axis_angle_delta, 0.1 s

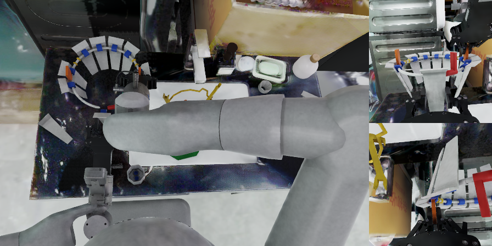R 475 15 229, 70 -5 -71, 6 100 -1, 6. L 367 105 168, 99 -3 16, -3 -100 0, 32. Camera 138 10 881, 30 -15 -94, -5 -99 15

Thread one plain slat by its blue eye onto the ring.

right position: 0.1 0.1 0.3; rotation: 0.63 -0.74 0.22 0.4; gripper: 0.0
left position: 0.7 0.1 -0.1; rotation: -0.83 -0.13 -0.55 0.3; gripper: 0.0
